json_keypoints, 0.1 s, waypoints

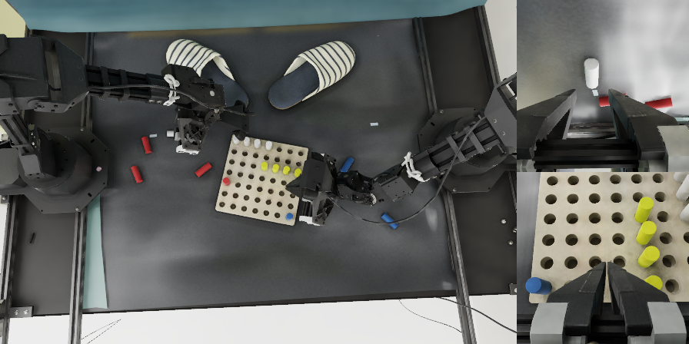R -73 -54 41, 19 72 -67, 97 -26 0, 0. L 81 201 43, 2 51 -86, -100 5 1, 30. Camera -219 23 875, 22 -1 -98, -5 -100 0
{"right": {"points": [-95.9, -140.2, 121.1, -82.4, -51.5, 40.8, -63.1, -56.7, 40.8]}, "left": {"points": [78.1, 140.0, 146.1, 55.8, 202.5, 43.1, 105.4, 199.9, 42.8]}}

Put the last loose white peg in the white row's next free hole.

{"right": {"points": [-95.4, -142.1, 121.1, -82.0, -52.8, 41.5, -62.7, -57.9, 41.6]}, "left": {"points": [77.3, 140.0, 140.1, 55.7, 202.5, 36.9, 105.5, 199.9, 37.0]}}
